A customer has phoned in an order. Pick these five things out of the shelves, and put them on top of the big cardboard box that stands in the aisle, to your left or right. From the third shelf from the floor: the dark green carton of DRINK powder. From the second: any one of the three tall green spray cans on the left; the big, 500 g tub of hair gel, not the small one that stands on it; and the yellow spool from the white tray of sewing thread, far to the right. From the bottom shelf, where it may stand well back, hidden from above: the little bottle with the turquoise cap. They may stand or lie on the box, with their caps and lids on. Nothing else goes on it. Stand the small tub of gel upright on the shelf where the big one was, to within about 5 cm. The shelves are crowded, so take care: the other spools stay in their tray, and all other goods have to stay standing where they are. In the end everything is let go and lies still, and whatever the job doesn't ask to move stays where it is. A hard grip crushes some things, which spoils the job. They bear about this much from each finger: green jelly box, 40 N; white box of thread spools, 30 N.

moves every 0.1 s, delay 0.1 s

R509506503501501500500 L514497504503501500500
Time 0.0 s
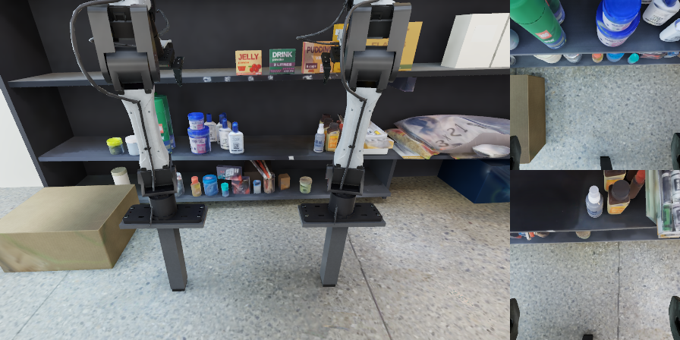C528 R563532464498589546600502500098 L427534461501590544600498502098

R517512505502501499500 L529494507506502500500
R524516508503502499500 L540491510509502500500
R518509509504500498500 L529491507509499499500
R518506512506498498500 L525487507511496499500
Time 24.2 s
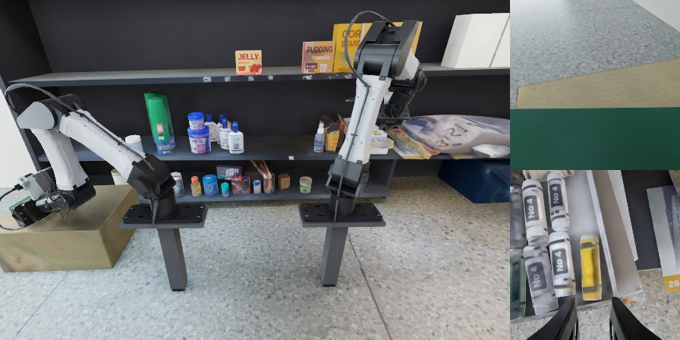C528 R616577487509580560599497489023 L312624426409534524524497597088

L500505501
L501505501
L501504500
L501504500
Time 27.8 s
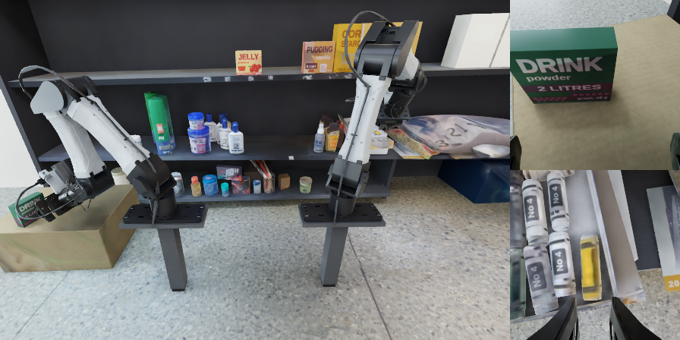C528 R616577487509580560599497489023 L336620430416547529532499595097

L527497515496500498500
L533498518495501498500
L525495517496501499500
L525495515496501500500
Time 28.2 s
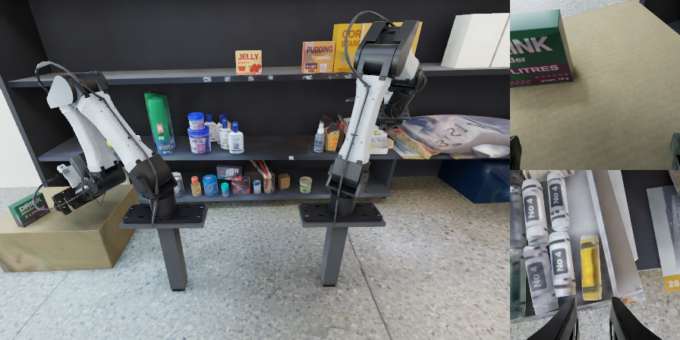C528 R616577487509580560599497489023 L345621438420551531538502593097

L527496513496501500500
L534497515495502500500
L526496513496502500500
L525494512497502502495
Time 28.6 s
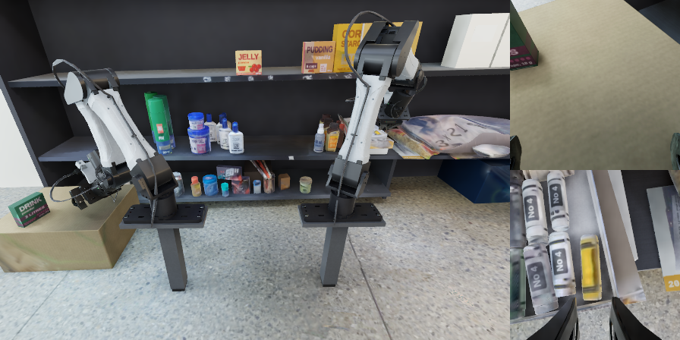C528 R616577487509580560599497489023 L355623444423554535544506589097

L526494511497503502495
L534497513497504502490
L526494513498504502490
L524492512500503503490
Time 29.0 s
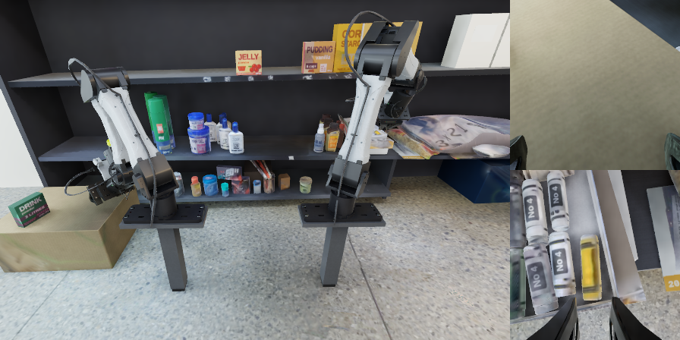C528 R616577487509580560599497489023 L366624450427557539552509585085

L526493511500504503490
L533495512500505503490
L527495511500504503490
L527497508500504503490
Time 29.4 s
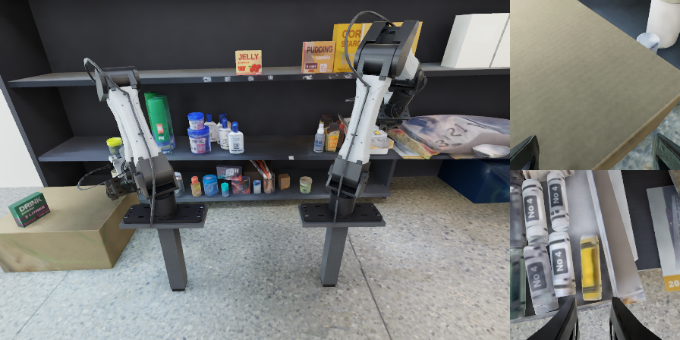C528 R616577487509580560599497489023 L376624456431557545560511579071

L529500506499504502490
L536504505499505501490
L530506502498504500490
L529507500498503500490
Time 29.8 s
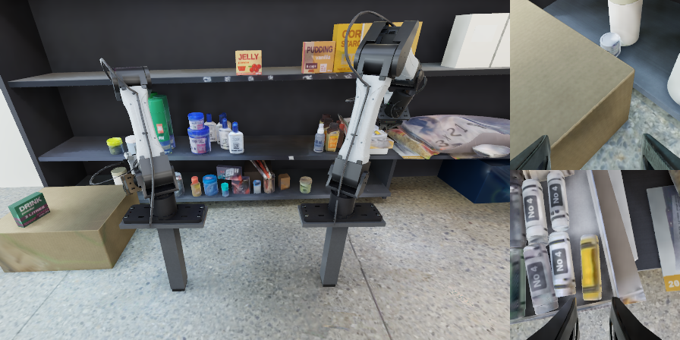C528 R616577487509580560599497489023 L387624461436556552568511572056

L530506500498503500490
L537508500498505500490
L529507498498504500494
L527508496498503500500
